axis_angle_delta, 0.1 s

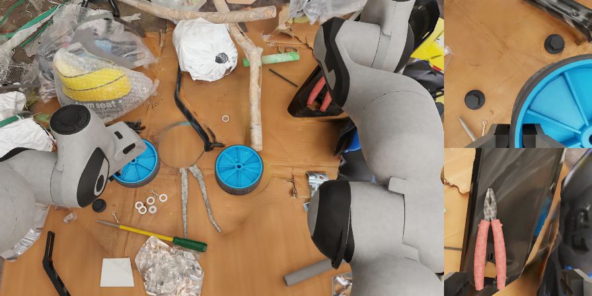R 755 -467 157, 4 -4 -100, -54 -84 1, 77. L 534 153 108, 0 0 -100, 59 -81 0, 10. Camera 200 -88 973, 41 -3 -91, -7 -100 0

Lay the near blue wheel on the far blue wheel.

right position: 0.0 0.0 0.0; gripper: 7.8
left position: -0.1 -3.3 0.5; rotation: 0.30 0.95 0.07 0.2; gripper: 0.0
